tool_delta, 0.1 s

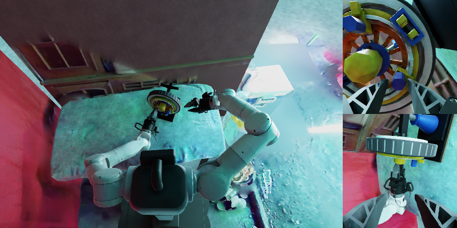R 100 1041 638, -82 56 14, 56 83 -6, 45. L -110 1186 716, 30 -4 95, -51 84 19, 29. Camera 1320, 0 86 50, 100 0 0

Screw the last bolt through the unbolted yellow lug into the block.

R500500500500500500501 L501502499499500463501
